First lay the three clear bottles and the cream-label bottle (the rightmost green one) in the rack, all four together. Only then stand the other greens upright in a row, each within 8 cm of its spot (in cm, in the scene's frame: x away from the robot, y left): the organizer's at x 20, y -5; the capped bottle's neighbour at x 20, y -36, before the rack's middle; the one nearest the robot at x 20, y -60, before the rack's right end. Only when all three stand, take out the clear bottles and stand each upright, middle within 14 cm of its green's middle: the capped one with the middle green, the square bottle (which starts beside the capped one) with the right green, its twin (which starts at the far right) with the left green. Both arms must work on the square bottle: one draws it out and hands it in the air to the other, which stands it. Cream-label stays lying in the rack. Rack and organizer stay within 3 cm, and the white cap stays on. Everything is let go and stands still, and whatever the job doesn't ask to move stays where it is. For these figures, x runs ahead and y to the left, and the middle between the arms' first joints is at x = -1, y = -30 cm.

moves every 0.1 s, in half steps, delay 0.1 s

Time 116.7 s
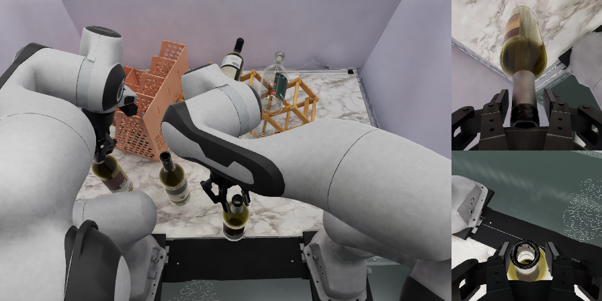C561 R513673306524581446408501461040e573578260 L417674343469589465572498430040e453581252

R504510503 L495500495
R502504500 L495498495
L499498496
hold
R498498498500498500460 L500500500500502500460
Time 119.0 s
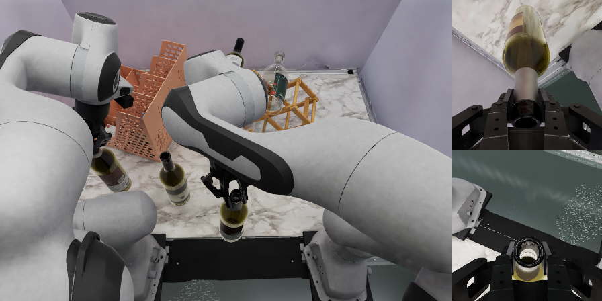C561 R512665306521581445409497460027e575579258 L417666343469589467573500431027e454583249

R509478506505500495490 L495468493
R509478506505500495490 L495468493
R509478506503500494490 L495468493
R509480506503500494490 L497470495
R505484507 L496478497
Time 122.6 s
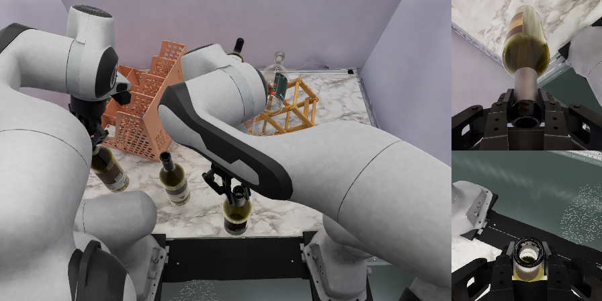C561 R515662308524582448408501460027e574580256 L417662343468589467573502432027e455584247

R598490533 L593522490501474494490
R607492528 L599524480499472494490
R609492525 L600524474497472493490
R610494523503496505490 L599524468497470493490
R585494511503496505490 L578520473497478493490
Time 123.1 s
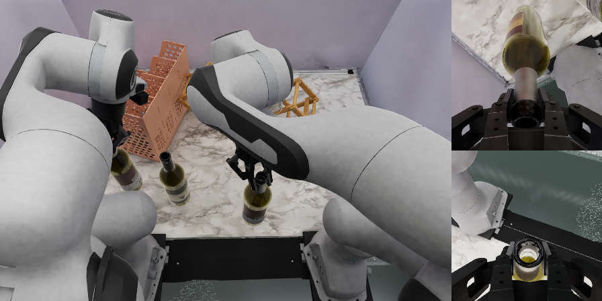C561 R529661316524581446408501461027e576580256 L429666342472589465582503442027e457584248

R583494510503496505490 L561522476497482493490
R587496513503496505490 L546528478497486493490
R600496521502496502490 L544534477495488493490
R583496514 L538532478495490493490
R584498518 L533532483497494493490
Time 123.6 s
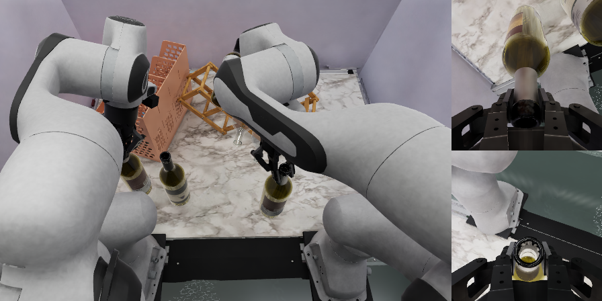C561 R543661322524581447408502461027e577581254 L436669340475589462586503449027e457584248

R585500523501496504490 L529532487499494494490
R597502529503496505490 L526534490499494494490
R578502521503498507490 L526530490501494494490
R579504524503498507490 L526526492501496492490
R585506525503498507490 L526520492501496492490
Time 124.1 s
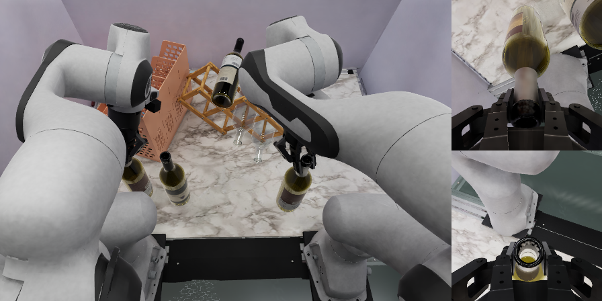C561 R556661328524581446408501461027e577580255 L436672339475588461586502450027e457584249

R594508530505496505490 L526516492501496492490
R578506521503496505490 L526514492499496492490
R577508523503496505490 L528514493499496494490
R581510526501496504490 L522512492501496494490
R590514532501496504490 L515508494
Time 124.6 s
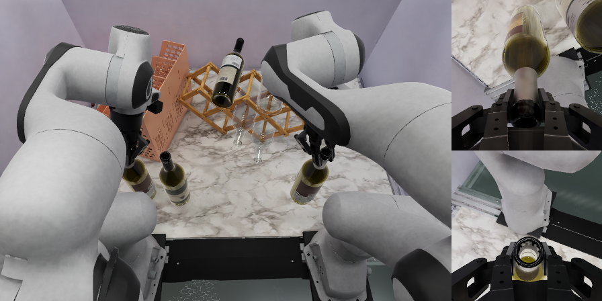C561 R569663334524582447408502461027e576580256 L438673338477589461587501450027e457584249

R573512525 L507504497
R575516527499498506490
R573518527497496506490
R576518529497496504490
R569516526497496506490
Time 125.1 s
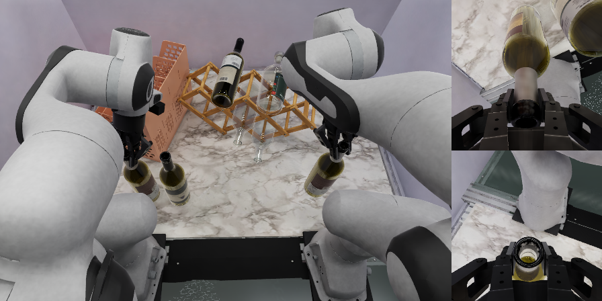C561 R582665340524582448408502461027e576578260 L440674338479589461587500451027e455583248

R555520520497496506490
R544522514497496506490
R537522508497494504490
R532520505497494504490
R528516503499494504490
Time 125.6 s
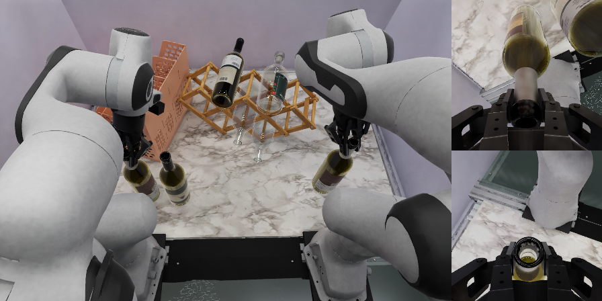C561 R590669344523582448408501461027e576576266 L440674338479589461587500451027e455583248

R523514498
R519516495
R517516493
R515518493
R515514493
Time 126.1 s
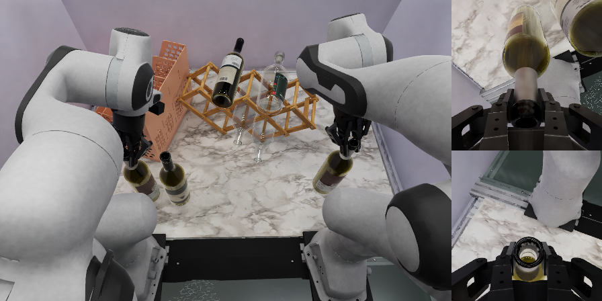C561 R591672345523582448408501461027e576575268 L440674338479589461587500451027e455583248

R515510494
R513504494
R513500494
R513500494
R513500494
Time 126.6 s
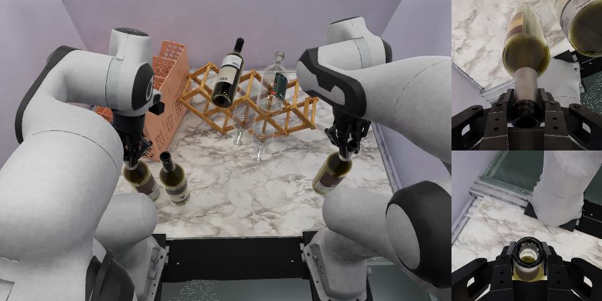C561 R591674345523582448408501460027e576575269 L440674338479589461587500451027e455583248

R513500494
R511498494
R507498495
R503496496
R500496498
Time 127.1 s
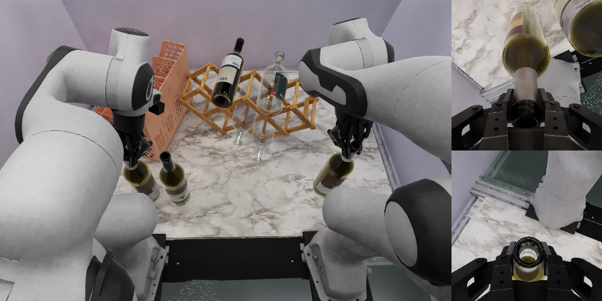C561 R593674345523582447409499459027e576575269 L440674338479589461587500451027e455583248

R500496498
hold
hold
hold
hold
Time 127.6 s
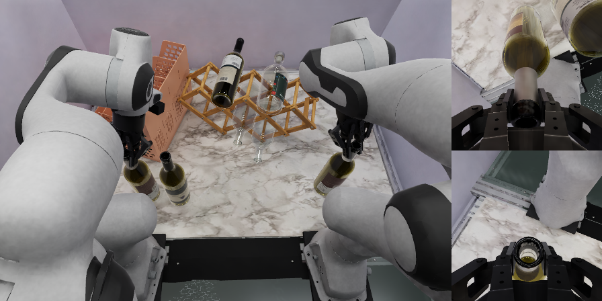C561 R593674345523582448409500459027e576575268 L440674338479590461587500451027e455584248

hold
hold
hold
R498502502498500500533 L498500498498500500533
R498502502498500500533 L498500498498500500533
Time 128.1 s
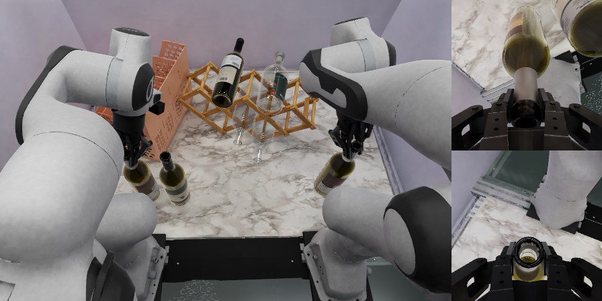C561 R593674344523582448409500459027e576575267 L440674338478590461587500451027e455584248

R498502502498500500533 L498500500498500500533
R498502502498500500523 L498500500498500500523
R498502502498500500511 L498502498498500500510
hold
hold
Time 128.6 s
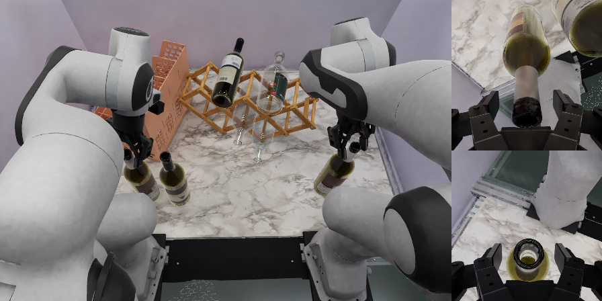C561 R593674344523582448409500459060e576575267 L440674338478590461587500451060e456584248

hold
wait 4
R494490509 L505488507
R491476517 L508474514
R484448534 L516442527
R478422547 L523412543
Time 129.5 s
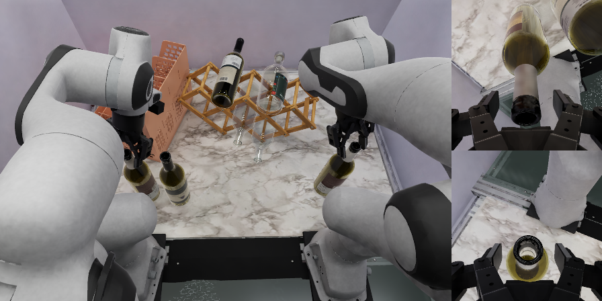C561 R593673346523582448409500458060e576575268 L440673338478589461587500451060e456584248

R478412555 L533402546500498500500
R482410558498504502500 L541406548498494502500
R502420557492504509500 L561434535496488501500
R523428557487506514500 L581460524496482501500
R539436555483506517500 L595480516496478501500
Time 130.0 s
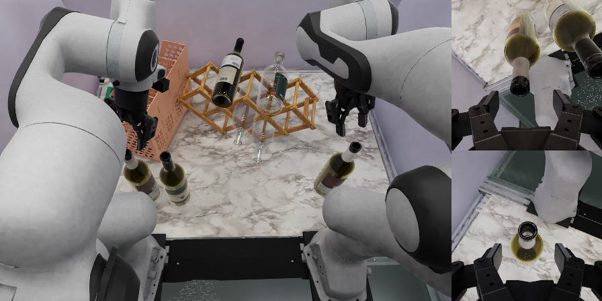C561 R589657356522583448410498457060e578573275 L448657343479590462588500453060e457583250

R549436557482504521500 L598490509494478501500
R551432557482502523500 L596494506494476501500
R547430555484500522500 L590494505496476501500
R534444540487500516500 L566494507496482501500
R527448533489498516500 L547496508496484499500
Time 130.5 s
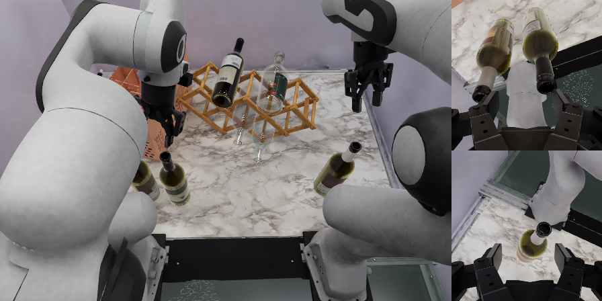C561 R597647364513580441410484459060e582571288 L463656343483589459593500462060e458581254

R522452526489496514500 L533496508496488499500
R523452520489496514500 L527496507496488499500
R523454518492496513500 L523496506498488500500
R522460516494498511500 L523496506498490500500
R518466513494498509500 L521496506498490502500
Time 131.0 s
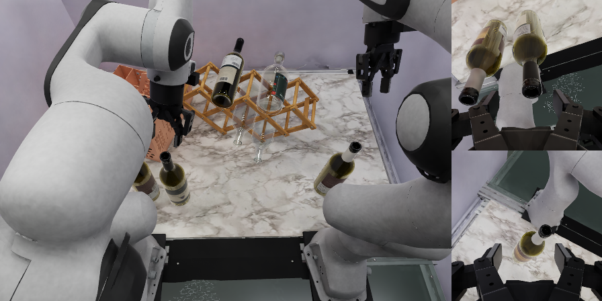C561 R601640370508577437412475459060e585571297 L467657343485589457594500466060e458581255

R513474506495498507500 L517496505498492502500
R511476504497498506500 L515496507498492502500
R511476504 L513494506498492500500
R513472504 L513494508498492500500
R515470505 L513494508498494500500
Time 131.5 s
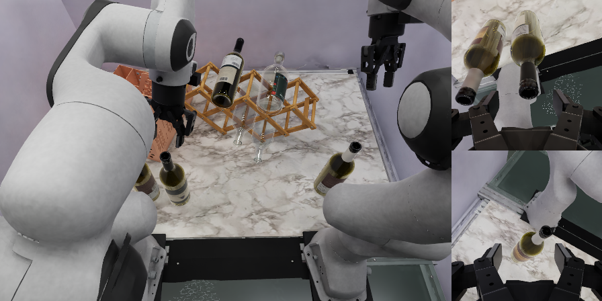C561 R602638372507576435413472459060e587571300 L468657343485589457595500467060e458580256

R514474502 L511494508
R511480498 L507496505
R509484495 L504498503
R507486493
R507486493
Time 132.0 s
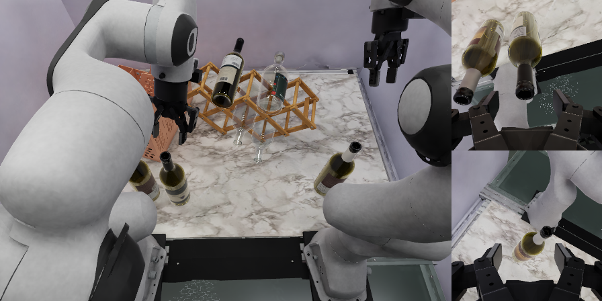C561 R603636373506576435413472459060e588571301 L470656344486589456595500470060e457579258

R507486493
R505488495 L499500496
R503492496
R501496496
hold
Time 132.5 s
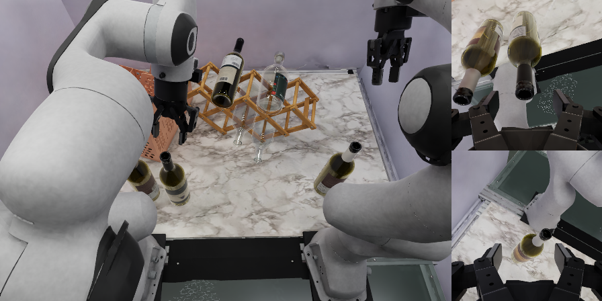C561 R604634373506576435414471459060e588571301 L470656344486588455595499470060e457579258

hold
hold
hold
L496500497
L496500497
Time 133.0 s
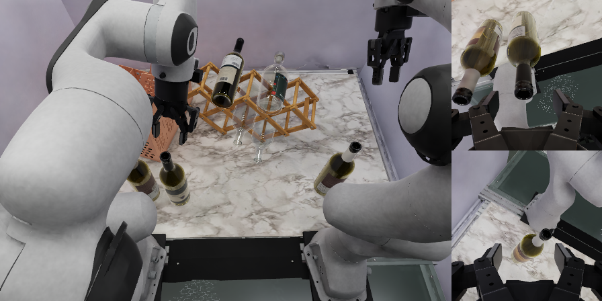C561 R604634373506576435414471459060e588571301 L470656344486589456595499469060e457579258

L496502497
L496502497
L496502497
hold
hold
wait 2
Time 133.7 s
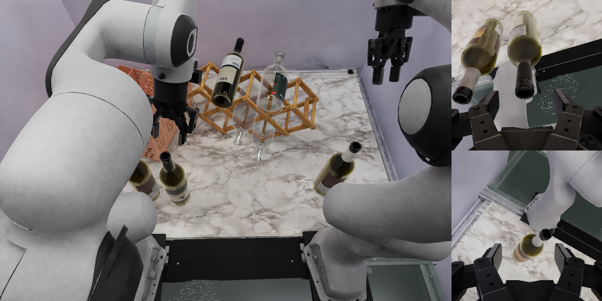C561 R604634373506576435414471459060e588571301 L470656343486589456595500470060e457579257

hold
hold
hold
hold
hold
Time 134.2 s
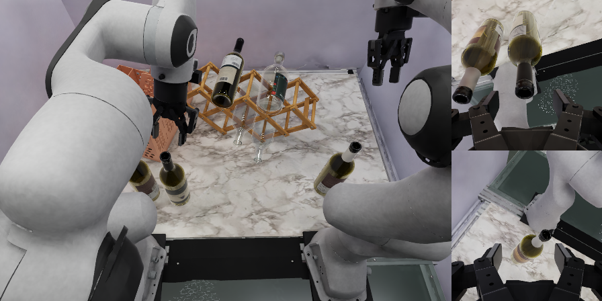C561 R604634372506576435414471459060e587571301 L470656343486589456595500470060e457579257

hold
L496514497
L493526491
L491546480
L488562474
L489572468
L492576464
L493566468
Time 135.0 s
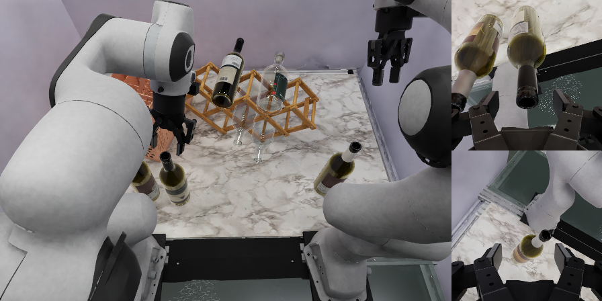C561 R604634372506576435414471459060e587571301 L468664340486588454596500471060e457580256

L495556473
L497536483504502499480
L501520492505502497480
L504508501505504497482
L506504503505504497500
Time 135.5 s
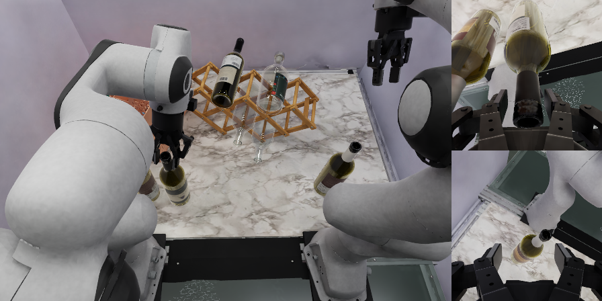C561 R604634372506576435414471459060e587571301 L466672335486588454596501471041e457582252

L506502503
L506504503
L504504501
hold
hold
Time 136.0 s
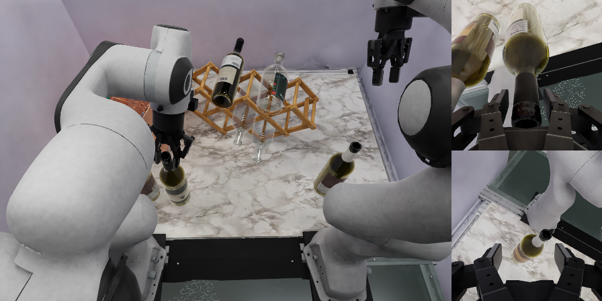C561 R604634372506576435414471458060e587571301 L467673336486589456595500470040e457582251

hold
hold
L500500502498500500460
L500500502498500500460
L500500502498500500463
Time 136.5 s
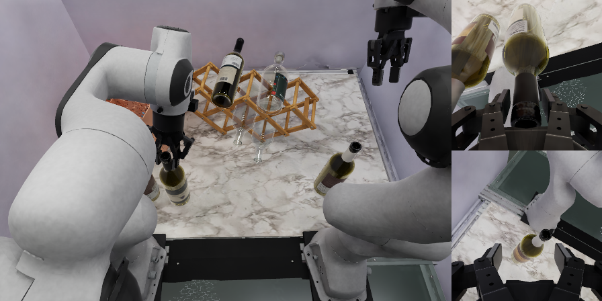C561 R604634372506576435414471458060e587571301 L467673335486589456595500469032e457583250

L500500500498498500473
L500500500498498500473
L500500500498498500473
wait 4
L500488500
L500476500
L500448500
L502420500
L502412502
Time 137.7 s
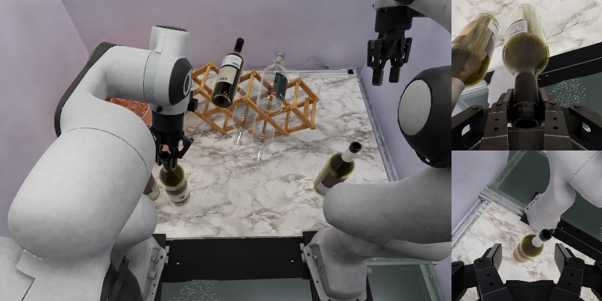C561 R604634372506576435414471458060e587571301 L467672335487589455595499470027e457583250

L499414506
L493436505503502505490
L487454502503502507490
L484466499503502509490
L482468499503502509490
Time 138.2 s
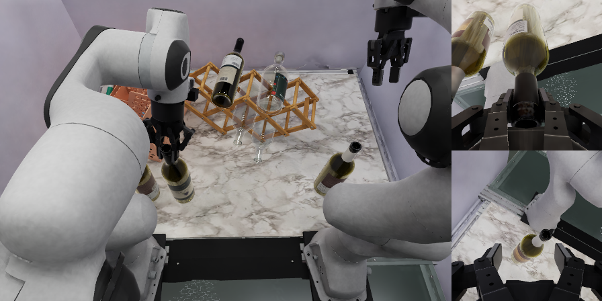C561 R604634372506576435414471458060e587571301 L469664336490589454596496471027e457582251

L482470499503502509490
L484470499503502509490
L486472500503502507490
L492478501503502505490
L496488499
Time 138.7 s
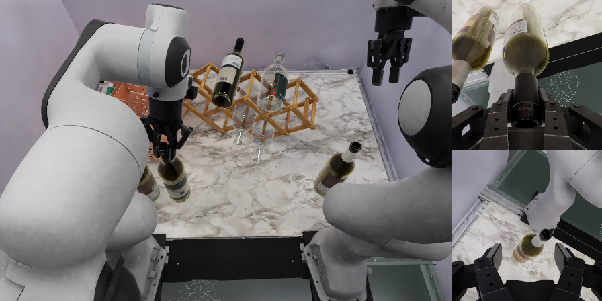C561 R604634372506576435414471458060e587571301 L467661336487588455595498470027e457583250

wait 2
L500506500
L500506500
L500506500
L500506500
L500506500
L500506500
L500504502
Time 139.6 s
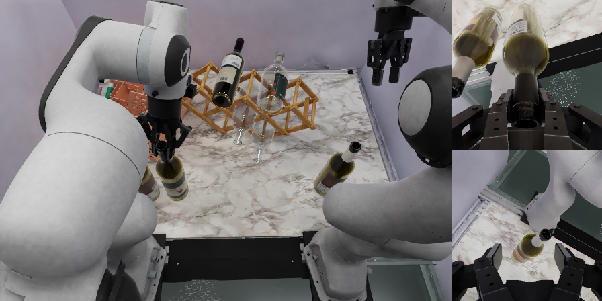C561 R604634372506576435414471458060e587571301 L466660335486589456595500470027e457584249

L502504502
L501502504
L501502504
L501502504
L501502504
L501502504
L501502504
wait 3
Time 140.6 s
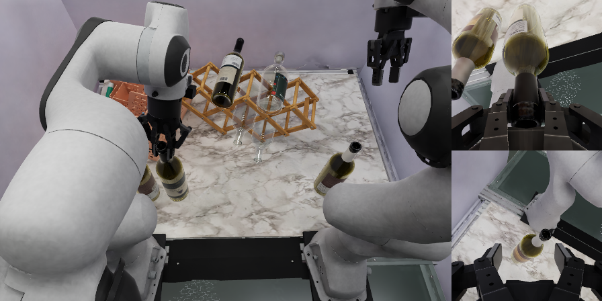C561 R604634372506576435414471458060e587571301 L466660336487589455595499470027e457583249

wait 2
L516496503
L530496503
L560496506498496500490
L586496509498494498490
L600496509497490495490
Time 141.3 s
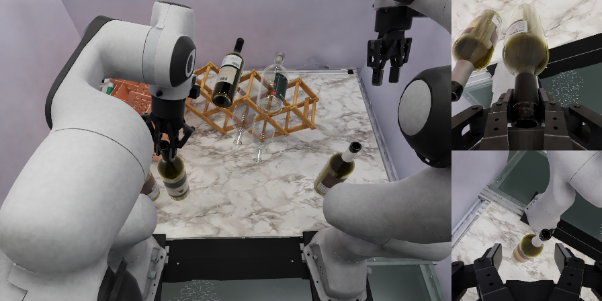C561 R604634372506576435414471458060e587571301 L469660336484588456595501468027e457583250

L612498507495490495490
L617498506495488495490
L619498504495488495490
L619498502495488495490
L620500500497488495490
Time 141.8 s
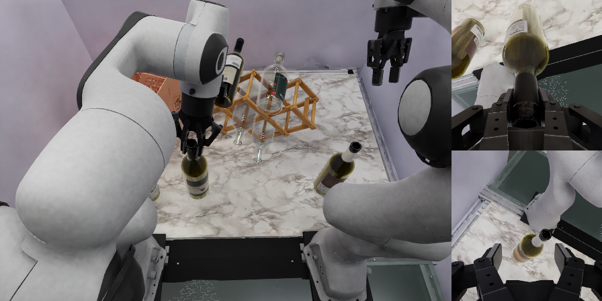C561 R604634372506576435414471458060e587571301 L486661338484588456595501469027e458580257

L620500498497488493490
L618500496497488493490
L619500492495488495490
L617502492495488495490
L617504492495488495490
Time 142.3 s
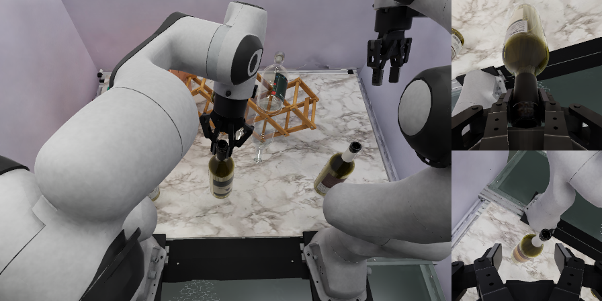C561 R604634372506576435414471458060e587571301 L505662338485589457595501470027e459577264

L617506492495486495490
L615506491495486495490
L615508489495486495490
L610508486495486495490
L598508486492486497490
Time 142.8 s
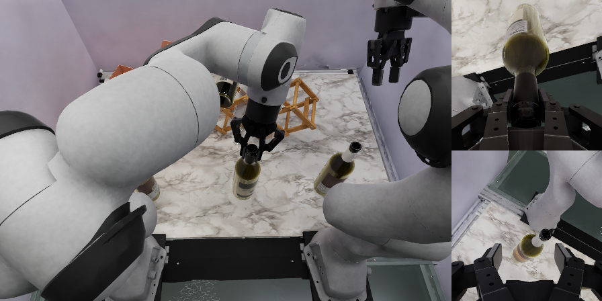C561 R604634372506576435414471458060e587571301 L523664336486590458596502471027e459575274

L579506487492488497490
L558512492492490499490
L541516497494490501490
L531520499496492501490
L525518498496492501490
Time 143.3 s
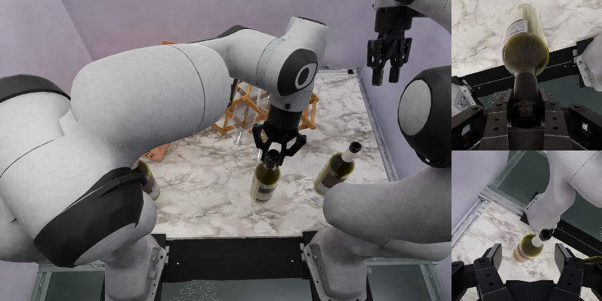C561 R604634372506576435414471458060e587571301 L536667334488590457596500473027e459574284

L519514497496492501490
L513514496496492501490
L509514497496492501490
L506518499497492504490
L505520497497492504490
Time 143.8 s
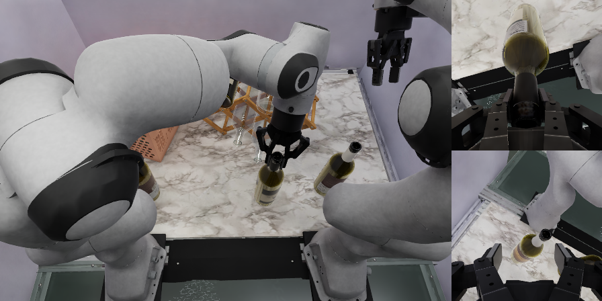C561 R604634372506576435414471458060e587571301 L538670334489589457596499473027e457573291

L503518496495492503490
L501512494495492503490
L499510494495492503490
L499508494497492504490
L499508494497492504490
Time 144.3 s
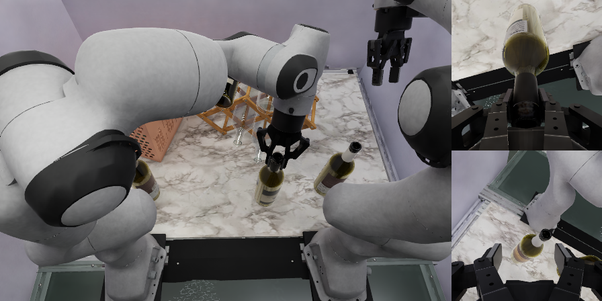C561 R604634372506576435414471458060e587571301 L539671335489589456596499473027e457573294

L499508494499492504490
L501506496498494502490
L501506496
hold
hold
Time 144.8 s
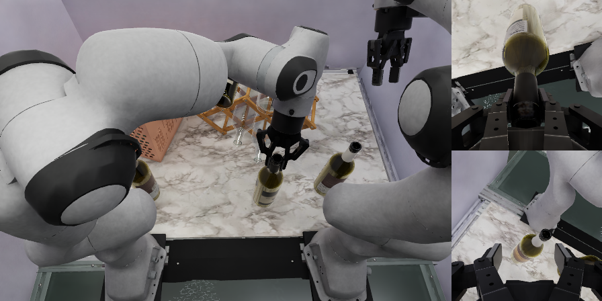C561 R604634372506576435414471458060e587571301 L538672334489589456597500476027e457573294

hold
hold
hold
hold
L502498498500500500533
L502498498500500500533
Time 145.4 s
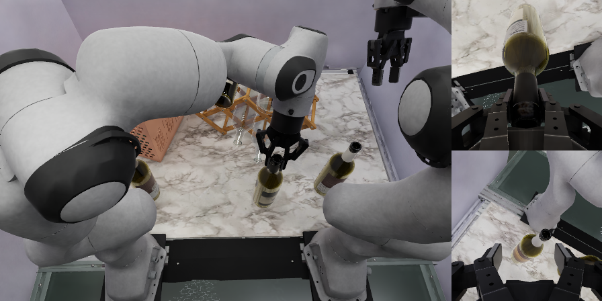C561 R604634372506576435414471458060e587571301 L538673334489589455597500476027e456573295

L502498498500500500533
L500498498500500500523
L498500498500500500510
hold
hold
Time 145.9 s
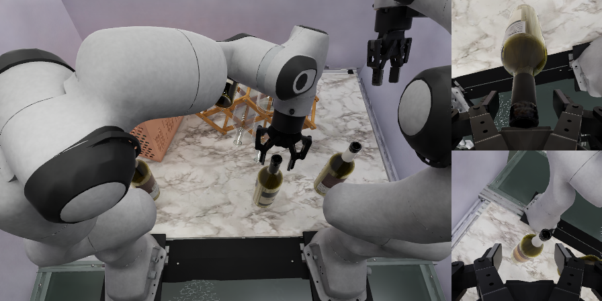C561 R604634372506576435414471458060e587571301 L539672334489589455597499476060e456573295

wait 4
L496502499
L497488508
L500474514
L505440531
L508408548
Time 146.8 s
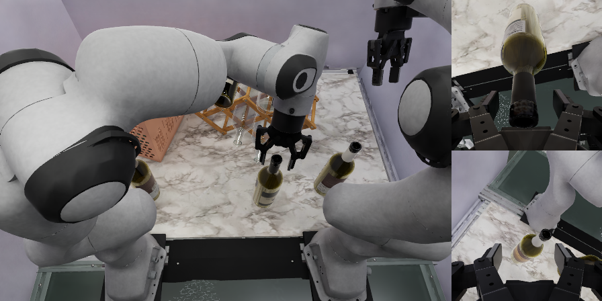C561 R604634372506576435414471459060e587571301 L539671334490588455597499476060e456573295

L509402556504500501500
L506408562508502501500
L492450568521504495525
L480486572532504491525e527506413
L463526575539504486522
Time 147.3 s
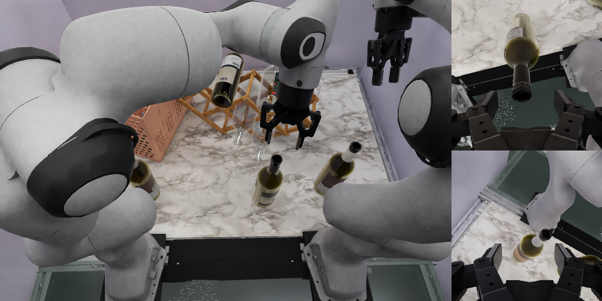C561 R604634372506576435414471459060e587571301 L541657342493590458597497477069e456573294

L450550577546504481509
L448558566545502483500
L443564559544502481500
L442564557540500478500
L442562555536500478500
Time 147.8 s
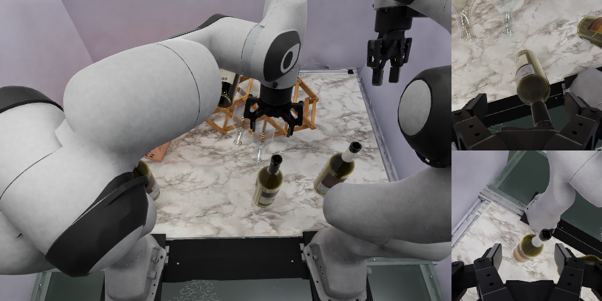C561 R604634372506576435414471459060e587571301 L535665355505597475596489476085e459574280

L438564556535496475500
L438564556533496471500
L443556549531496475500
L441556547529494471500
L441554547530492469500
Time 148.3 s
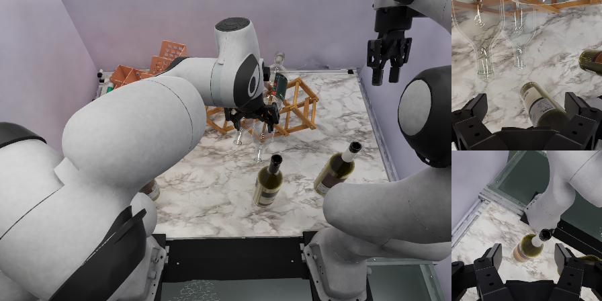C561 R604634372506576435414471459060e587571301 L526677365524597492594475477085e459575270

L453540535525494474500
L450540532525494474500
L456536533525492470500
L462536534526490468500
L462538532524490468500
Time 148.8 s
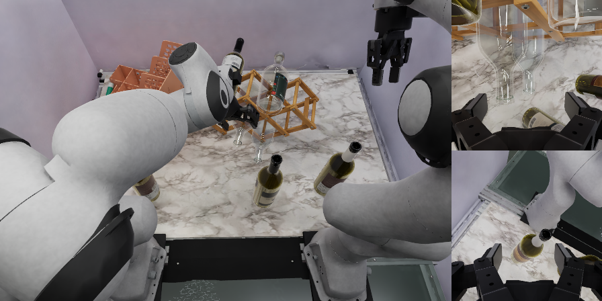C561 R604634372506576435414471459060e587571301 L517684373544589509588458480085e455575270

L471538527519490471500
L477536527517490470500
L485532526515488472500
L487530526515488472500
L492528525515488472500
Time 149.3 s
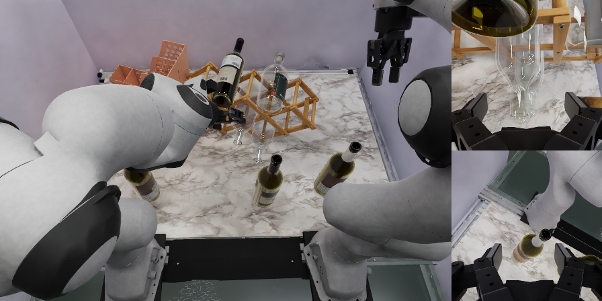C561 R604634372506576435414471459060e587571301 L511689378562575524579440483085e452573275

L494526521515486472500
L497522516511492482500
L502518514512492480500
L505514517512490476500
L505512517512492480500
